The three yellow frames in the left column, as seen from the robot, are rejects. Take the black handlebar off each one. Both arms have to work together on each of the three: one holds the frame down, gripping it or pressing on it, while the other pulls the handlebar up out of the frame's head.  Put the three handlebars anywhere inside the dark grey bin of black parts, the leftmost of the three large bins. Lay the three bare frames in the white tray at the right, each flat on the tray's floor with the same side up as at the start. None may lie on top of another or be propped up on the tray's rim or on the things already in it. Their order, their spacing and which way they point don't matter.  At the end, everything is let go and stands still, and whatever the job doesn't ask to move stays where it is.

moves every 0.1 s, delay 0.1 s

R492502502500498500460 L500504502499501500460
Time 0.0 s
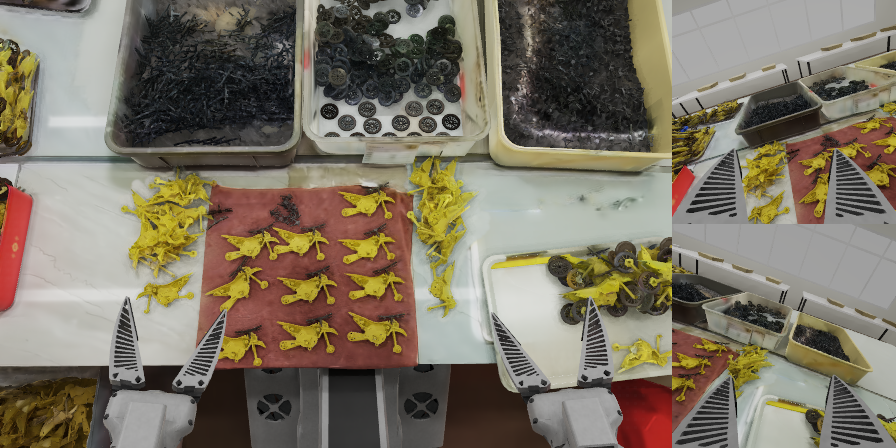C573 R573662268501538593593467512119e551624107 L443657267499535594596527491119e391598128

R484504503499496500460 L500509503497502500460
R466509506498490501460 L500516505494505499460
R453512509497486502460 L500520507492507499460e503505497
R441515512495479503460 L499526508488510498460e501507501
R435517513495473503460 L497529510485512498474
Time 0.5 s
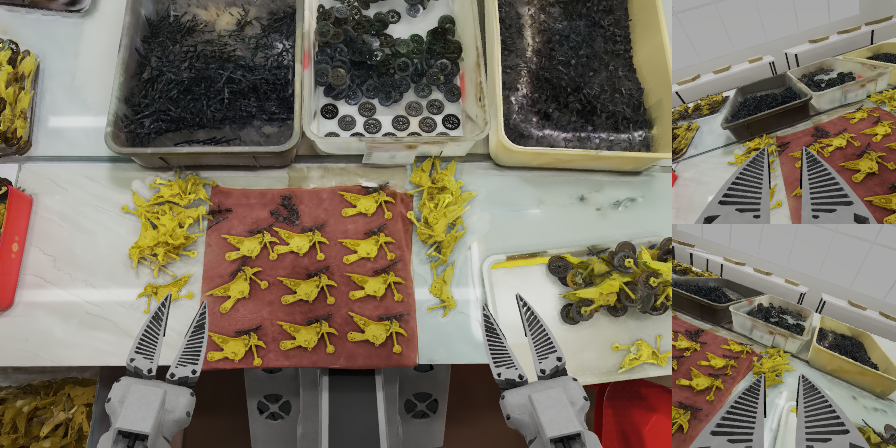C573 R554667270480543588590471534026e559632114 L444665269510547588595522477026e389598131

R435516515495470503474 L498530511483514498489
R435516516494468503500 L500530512482516498500
R436515517495466503500 L499526512484514498500
R438515519495466503500 L498523512486512499500
R439516519495466502500 L499519510490509499500
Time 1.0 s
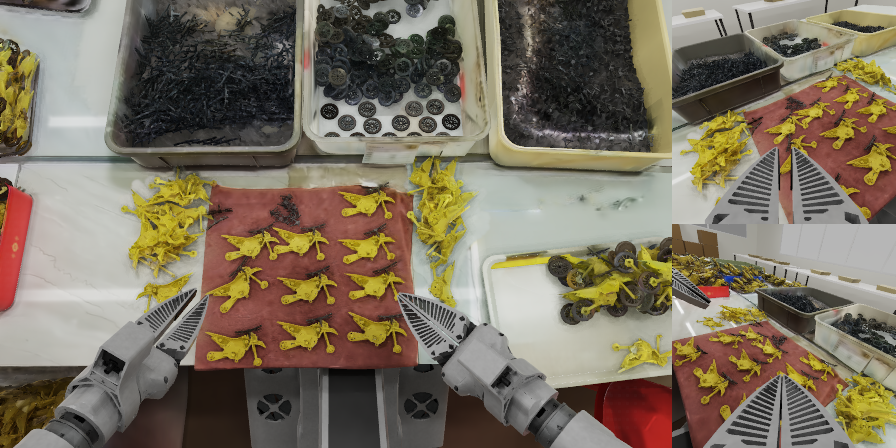C573 R519678275433549556556485581000e578654147 L444680274533569565586506450015e382596146

R440516519495466503500 L498515509493507500500
R442516521496469503500 L500513506494505499500
R443516523497471502500e505494602 L500511505495504499500
R448513522498476502500e497488588 L501508504497503500500
R460512526499482501500 L501505504
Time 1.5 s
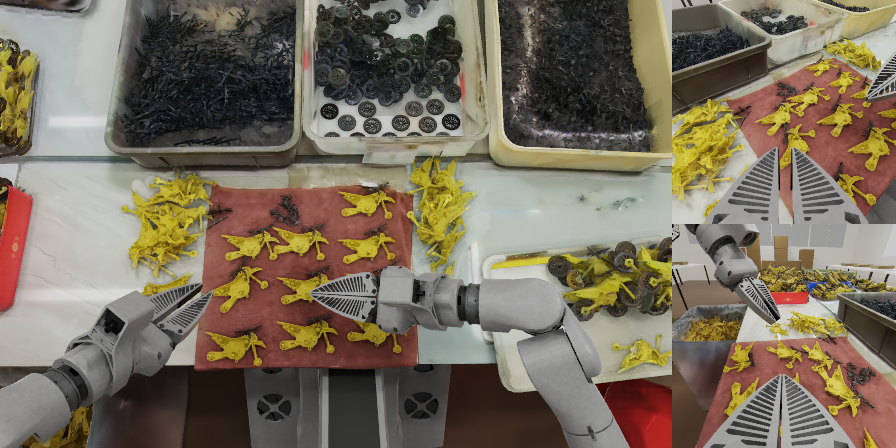C573 R485692280412548503502498600000e583658193 L443686277538575555582501442015e379593159

R467506519499488502500 L502502502e500505503
R473501514500493502500e490488536
R481501507500496501500e501489524 L499499502
R492502510501498500500
R496500506
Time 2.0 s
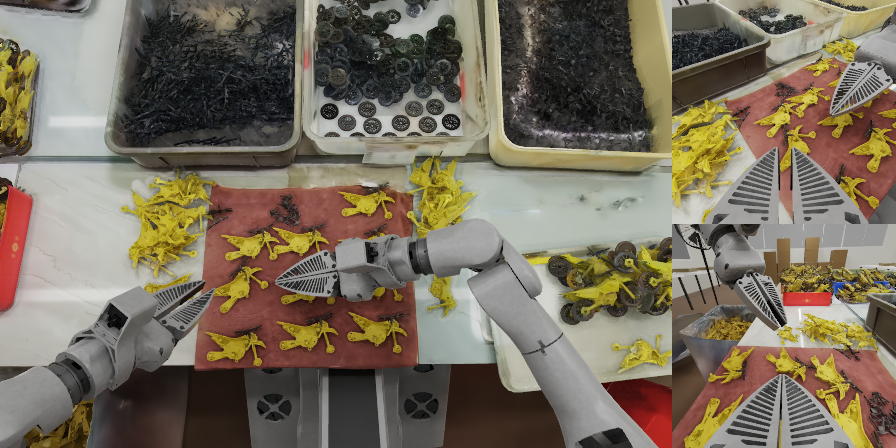C573 R475694284412546493491499600000e579654210 L443686278539574555582500442015e379594160

R497498502
R498498500
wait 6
R492501499
R485502499
R477507500
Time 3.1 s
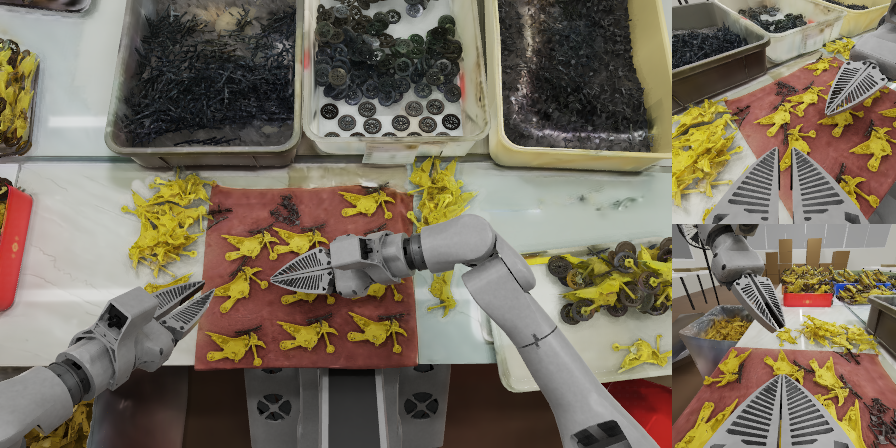C573 R470694284411545492490499600000e576653212 L443687278539574555581500442015e379594160

R473512501e493497508
R481515501e498497507
R495515506
R500513504
R500510501
